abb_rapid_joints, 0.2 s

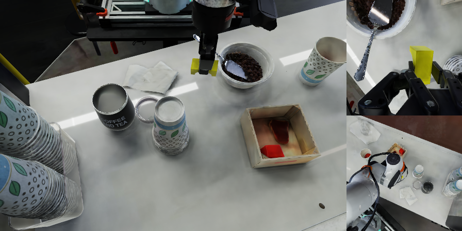R joints 15 -11 -2 -156 -3 149 113, 401 88 126, 5 0 -100, 99 -12 5, 32. Camera 745 21 532, -46 -1 -89, 0 100 -2
MoveAbsJ [14.7,-10.6,-2.3,-156.1,-3.4,149.2,112.6], vmax, fine, tool0;
g_MoveTo 31.5;

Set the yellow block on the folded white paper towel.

MoveAbsJ [12.8,-16.4,-4.8,-161.1,-2.5,146.5,109.3], vmax, fine, tool0;
g_MoveTo 12.1;
